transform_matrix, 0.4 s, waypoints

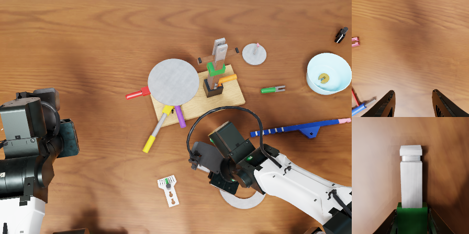R 199 -66 15, 10 26 -96, 92 -39 -1, 24. L 252 282 200, 56 8 -82, 14 -99 1, 33. Camera 35 35 898, 33 1 -94, 1 -100 0
right matrix: 0.380 0.919 0.104 0.199 0.883 -0.394 0.256 -0.066 0.277 -0.006 -0.961 0.015; gripper: 0.024
left matrix: 0.814 0.145 0.563 0.252 0.124 -0.989 0.075 0.282 0.568 0.008 -0.823 0.200; gripper: 0.033

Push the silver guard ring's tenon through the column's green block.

right matrix: 0.410 0.906 0.106 0.199 0.862 -0.423 0.280 -0.064 0.299 -0.023 -0.954 0.037; gripper: 0.000
left matrix: 0.785 0.242 0.570 0.269 0.488 -0.808 -0.330 0.203 0.380 0.538 -0.753 0.224; gripper: 0.044
